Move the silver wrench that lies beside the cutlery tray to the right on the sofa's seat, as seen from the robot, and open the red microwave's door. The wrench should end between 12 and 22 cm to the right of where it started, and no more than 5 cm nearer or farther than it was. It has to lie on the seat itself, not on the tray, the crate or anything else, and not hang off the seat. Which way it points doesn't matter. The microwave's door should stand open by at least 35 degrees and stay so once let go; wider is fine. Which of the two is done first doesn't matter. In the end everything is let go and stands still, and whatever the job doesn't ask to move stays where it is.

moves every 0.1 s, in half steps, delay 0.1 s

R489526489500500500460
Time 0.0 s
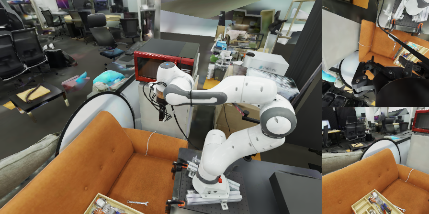C538 R500666438492599513495513401089e610602370

R479552479498500498460
R460590464498502498460
R447618453498504496460
R437640441498506496468
R433650437496506496478
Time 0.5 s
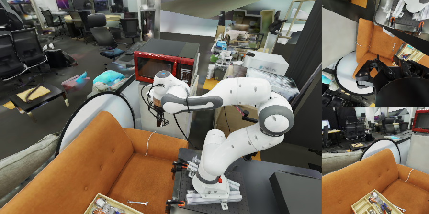C538 R495681432493599512496512401046e605600373

R430654436496506496487
R431656438494506494500
R431656438494506494500
R429656440494506494500
R429658440496508494500
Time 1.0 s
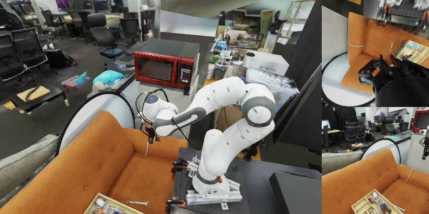C538 R483709419496599510496509401033e586593378

R427660442496508494500
R427662442496508492500
R427664442496506492500
R425666446496506492500
R423668448496508492500
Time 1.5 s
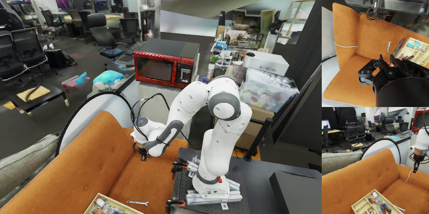C538 R473738407499600507495507400033e554593383

R423672450496508494500
R423676452496508494500
R427680454496506494500
R429682454496506494500
R434686457496508494500
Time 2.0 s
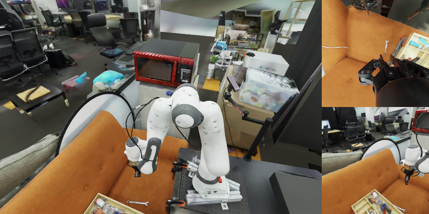C538 R463768397504600505494505400033e521607384

R438688459496508496500
R442690463496508496500
R448692467496508496500
R456684472496508498500
R463676478496508498500
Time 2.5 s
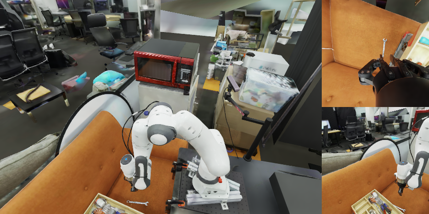C538 R457800390508600502493503400033e498632384

R471646488496506500500
R474620493498506500500
R476576495498506502500
R476542497498506502500
R478518497498506504500
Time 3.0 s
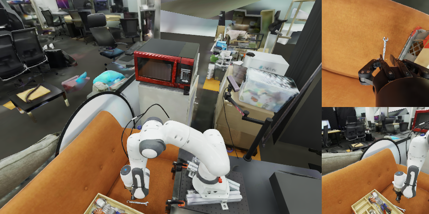C538 R456821388510599501492502400033e489651384

R482504497498506504500
R486500497498506502500
R488500497498506502500
R490502497498506502500
R492502496498506502500
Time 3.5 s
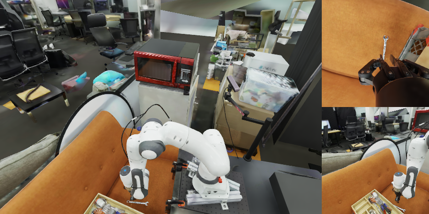C538 R454821388510600501492502400033e489653384

R492502496498506502500
R492502496498506502500
R492502496498506502500
R492502496498506502500
R492502498
R494502498
R496502500
hold
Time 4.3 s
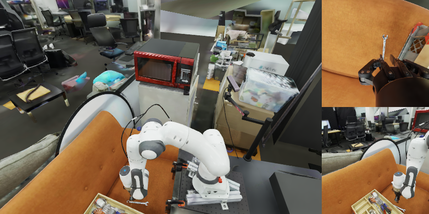C538 R453821388509600501490502400033e489653384

hold
hold
hold
hold
hold
hold
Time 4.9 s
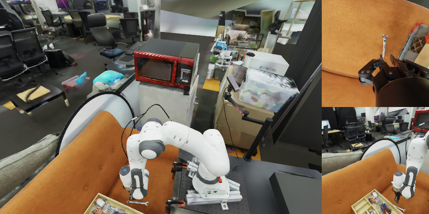C538 R453821388509600500489501401033e489654385

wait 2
R504526496
R508552492500502500500
R511582489
R511604487
R510604491
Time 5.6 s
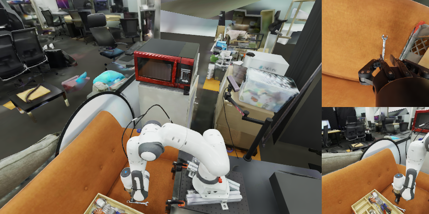C538 R455829386509600499489500401033e488660385

R504598494
R498576498
R492558500
R490540501
R490530501
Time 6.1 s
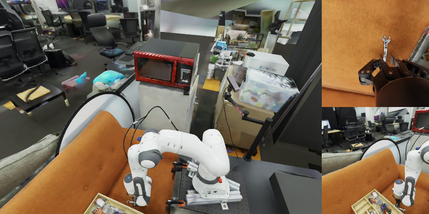C538 R457844386509600499488500401033e487674385

R492522500
R496516500
R496510500
R498506500
R498506500
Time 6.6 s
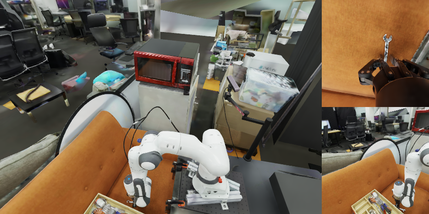C538 R456845386509600499488500401033e487676385

R498506500
R498506500
R498506500
R498506500
R498506500
R498506500
R498506500
R498506500
R498506500
R498506500
R498504500504500500466
R498500500504500500466
R498500502504500500469
R500502506504500500479
R500490506504500500488
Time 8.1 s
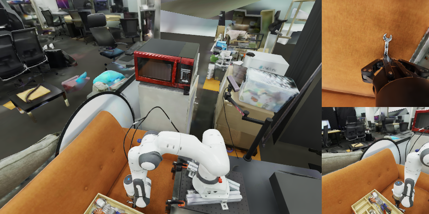C538 R456845385508600499488500401011e487676385

R500478506504500500488
R499444514504500498488
R499412522
R503416522
R511430517
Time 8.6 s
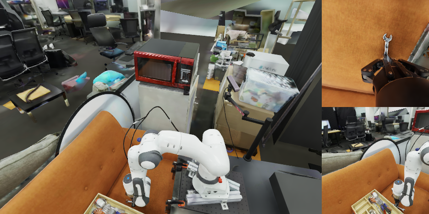C538 R453840386507600499487500401011e487673385

R519452513
R524470509502498494490
R522480507502498494490
R516486505
R512488505
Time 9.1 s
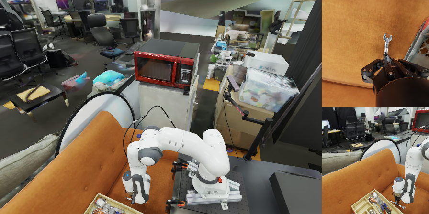C538 R454835387507600499487500401011e487667385

R510490505
R508490506
R508490506
R508490506
R508490506
R508490506
R508490506
R506492504
R504494502
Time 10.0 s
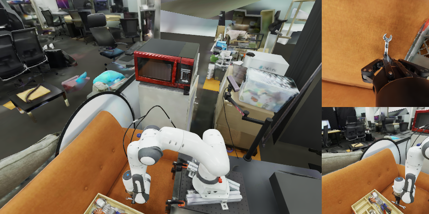C538 R455835388508600500487501401011e487666385

R504496500
hold
hold
hold
hold
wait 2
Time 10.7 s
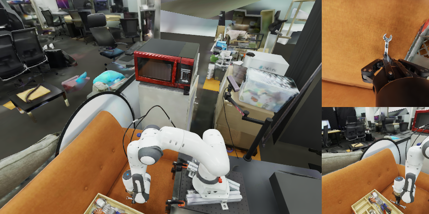C538 R456834388509600500487501401011e487665385

R503498526
R509498552
R517496591
R522494617
R525494639
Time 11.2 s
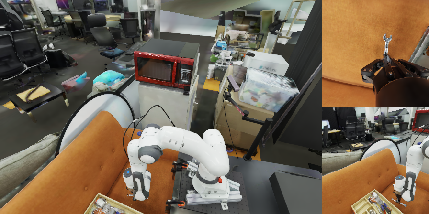C538 R457834398510600502488503401011e488665390

R528496647
R527510639
R525526627
R515546585
R503566552
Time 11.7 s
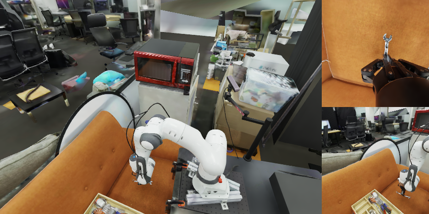C538 R465834426510599501487502401011e492666407

R495572518
R490572501
R486562495
R484550497
R482538497
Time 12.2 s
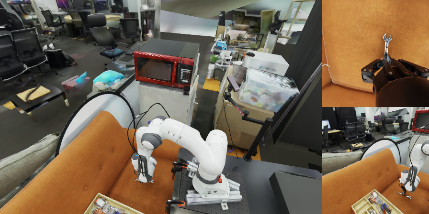C538 R466841428511599500487502401011e493672411

R482528497
R484524497
R486522497
R488522497
R488522497
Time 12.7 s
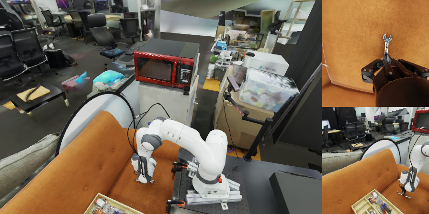C538 R465842428511599501487502401011e493674410

R488522497
R490520497
R492516496
R492514496
R492514496
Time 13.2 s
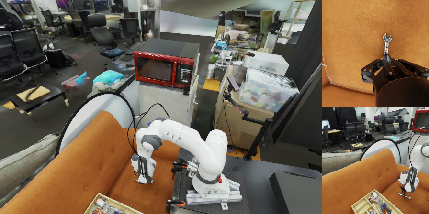C538 R465843428510599501488502401011e493675410

R492514498
R492514498
R492514498
R492512498
R492512498
R494512498
R494510498
R494510498
R494508498
R494508498
R494508498
R494508498
R494508498
R496508498
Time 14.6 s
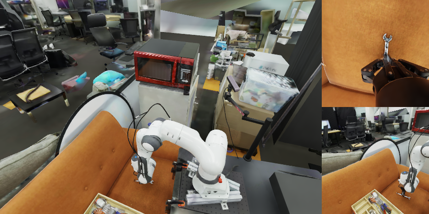C538 R464844427510600500488502401011e493676411

R498506500
R498504500
hold
hold
hold
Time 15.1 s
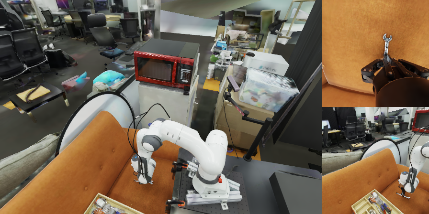C538 R464845427510600500488501401011e493676411

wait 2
R500496500500500502540
R500492500500500502540
R498466500500500502540
R494440500500500502540
R494392502500500502539
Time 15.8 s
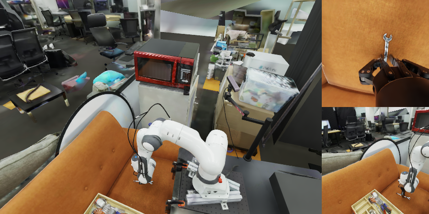C538 R463843428509600500488501401040e494673411

R500352504500500500530
R517318513504496492521
R533298520509490483511
R558292533514480471500
R572292542522474463500
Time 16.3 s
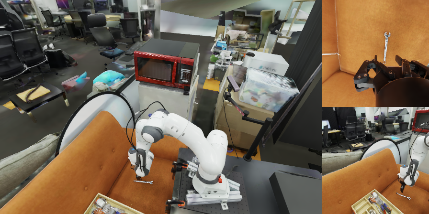C538 R460818433511599504492505400070e496653408

R579296548524472461500
R579302548526470461500
R579306550526470461500
R579310550524470461500
R577312550524470463500
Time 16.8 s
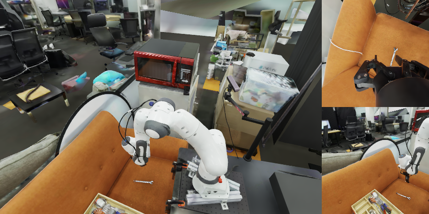C538 R471785447532591525516521404069e502628395

R575314548522472463500
R573316548522472465500
R570318544522472465500
R568320542520472465500
R568322540520472465500
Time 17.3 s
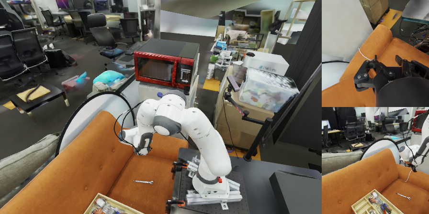C538 R481753462545575549540531414069e513613387

R566324541518472465500
R566326539518470467500
R566330537518470467500
R566334535516470467500
R568336534516472467500
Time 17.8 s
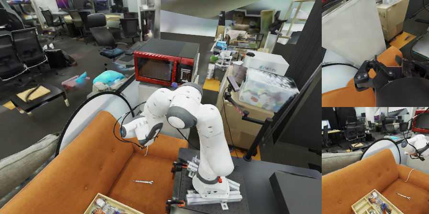C538 R490719476549552570564533430069e529601385

R568340534514472467500
R568344534514470467500
R566348535512470467500
R568352534512470467500
R568356536512470467500
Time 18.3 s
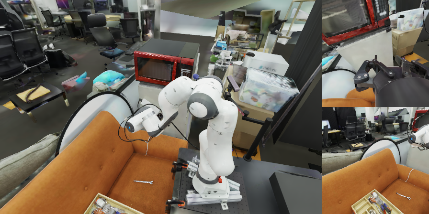C538 R500686490545526585582526449069e551594388

R570360540512470467500
R572364544510470467500
R570374542510470469500
R568382538508470472500
R558406527507474476500
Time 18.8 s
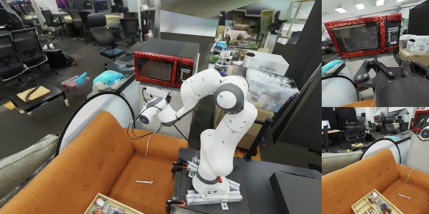C538 R512653505531501595594510469069e579593391

R547430518503478480500
R524472499497482486500
R505504488494486492500
R493524480490490497500
R487532481490492497500
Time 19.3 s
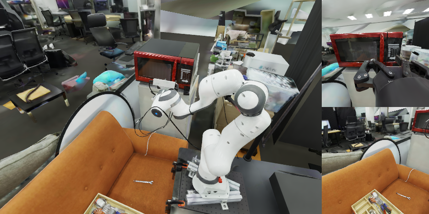C538 R518643508526495596596505474069e593595389

R485532483490492499500
R487532485490494499500
R489532487490494499500
R491532486490494499500
R491534486490494499500
R491534486490494499500
R491532486490494499500
R491532486490494499500
R491532486490494499500
R491532486490494499500
R491532486490494499500
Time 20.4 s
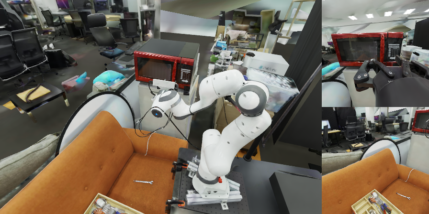C538 R517644508525496597597504475069e594595389

R493528488492496500500
R498518492494496500500
R500510494
R500506498
R500504498
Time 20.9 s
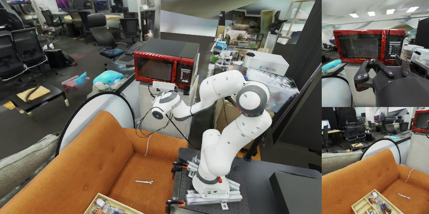C538 R516646506523498597597503477069e595596389

R500504500
R500504500
R500504500
R500504500
R500504500
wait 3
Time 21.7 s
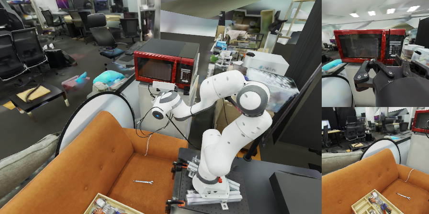C538 R516647506523499597597503477069e595596389

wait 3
R507502522498504500500
R514502541
R520498575500506500500
R521492601504508500500
R523488623506508498500
R519486633508508498500
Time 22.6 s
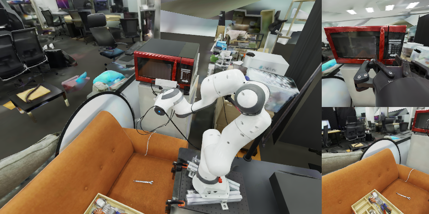C538 R522648517526502596596503474069e592595391

R515486629510504497500
R511484626512502499500
R504484606512500499500
R497484588512500499500
R487486559510500499500
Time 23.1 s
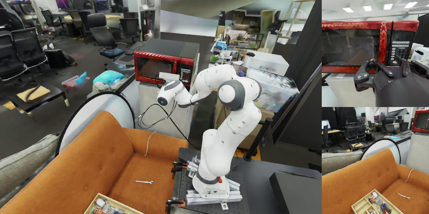C538 R528648536529502596596503471069e581593394

R482486537510498499500
R479488523510498499500
R483490515508498502500
R485490513508498502500
R487488513508498502500
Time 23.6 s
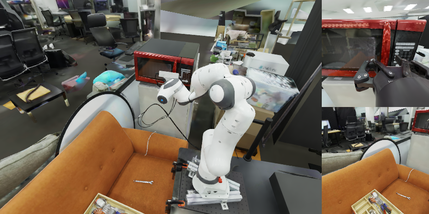C538 R528648540529501596596502471069e574592395

R487488513508498502500
R487488513508498502500
R487488511508498502500
R487488511508498502500
R487488511508498502500
R487488511508498502500
R487488511508498502500
R487490511506498502500
R490494509
R494496504
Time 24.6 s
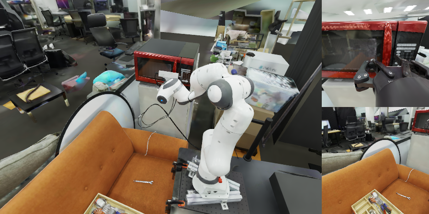C538 R527647541528499596596503472069e573592395

R496498502
hold
hold
hold
R498498500500500500460
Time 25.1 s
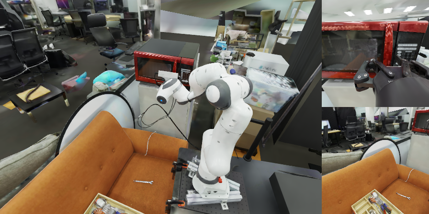C538 R526647541528498596596503472068e571592395

R498498500500500500460
R500498500500500500460
R500500500500500500460
R500500500500500500460
R500500500500500500463
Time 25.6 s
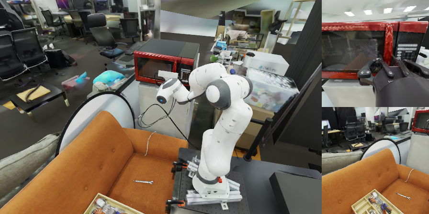C538 R527647541529498596596503471027e571592395

R496498500500498500472
R496500500500498500473
R496500500500498500473
R496500500
R496500500
R496500500
R496500500
R489500487500502500490
R483500473500506500490
R471500449500514500490
R458500424500520502490
R439500399500528500490
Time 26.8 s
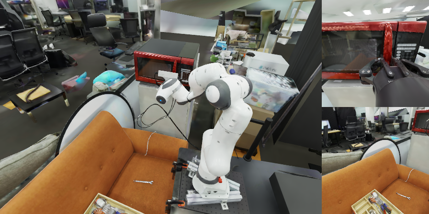C538 R525647537534498594594505466027e569592394

R424500382498532498490
R413500378498532498490
R408500385498532498490
R404500393498532496490
R403500401496534496490
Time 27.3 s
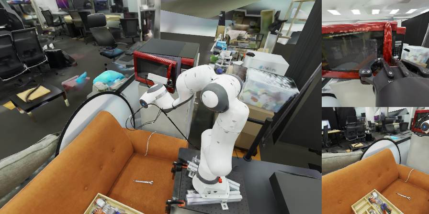C538 R511647518552500585585507448027e557593392

R397500409496534494490
R393500414498536494490
R390498420498536494490
R384498424498536494490
R384498432496534494490
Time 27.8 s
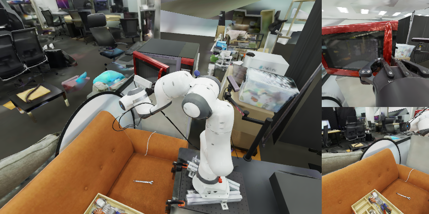C538 R496647505567501574574507433027e538597388

R387498440496532494490
R401500453496528494490
R416500462496524494490
R443500477494518494490
R465502486494512496490
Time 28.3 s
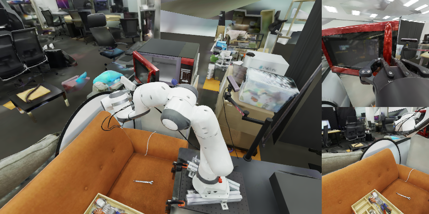C538 R481646497577499564564507424027e519607386

R482502493492508498490
R492502496490506499490
R496502498490506501490
R496502498490504501490
R496502498490504501490
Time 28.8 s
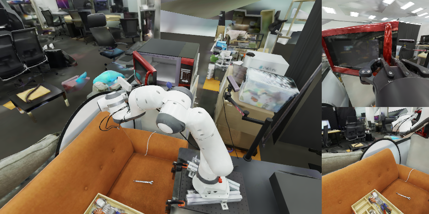C538 R479646496578498563563507423027e515610386

R496504498490504501490
R496502498490504501490
R498502498490504501490
R496502498490504501490
R498502498490504501490
R498502498490504501490
R498502498490504501490
R498502500490504501540
R500502500490504501540
R485502489490504501540
R474502471492506498540
R457502444492500498540
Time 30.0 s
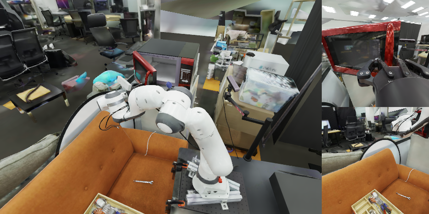C538 R476646497577499564564507423058e514611385

R446502423492496498535
R451500410494492496525
R461496406494490496516
R484494427494496496507
R507492448494500496500
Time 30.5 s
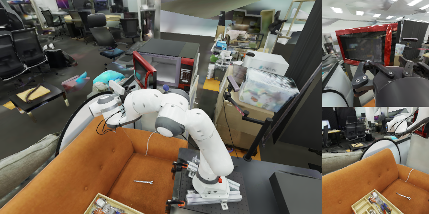C538 R464647487571500571571506430088e513612383

R524490467496506498500
R531490474496506498500
R531490474496506498500
R531490474496506498500
R531490474496506496500
R531492474496506496500
R525494475496506498500
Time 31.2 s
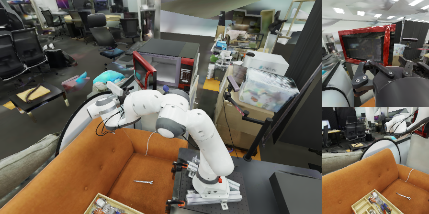C538 R465647486571500570570506429088e514611382

R519494475496504498500
R517494475496504498500
R517496477496504498500
R517496477496504498500
R517496477496504498500
R517496477496504498500
R517496477496504498500
R513498479
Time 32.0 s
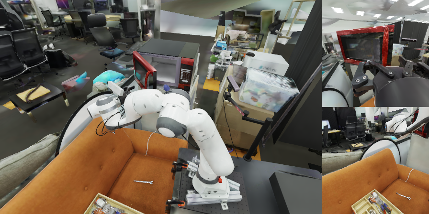C538 R466646485572500570570506428088e514611381

R509498485
R506500492
R504502496
R504504498
R502504498
